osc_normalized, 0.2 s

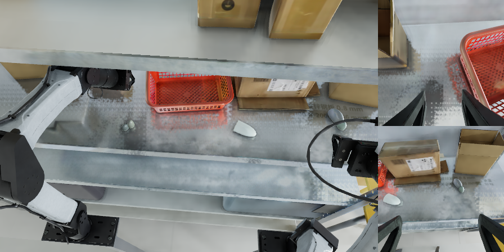R 189 -362 230, 83 -2 -56, -3 -100 1, 98. L 419 230 105, 59 -20 -78, -13 -98 15, 48. Camera -93 -14 739, 50 4 -87, 8 -100 0

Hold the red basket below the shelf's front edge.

[0.000, 0.000, 0.000, 0.000, 0.000, 0.000, -1.00, 0.036, 0.006, -0.016, -0.047, 0.011, 0.002, 0.00]
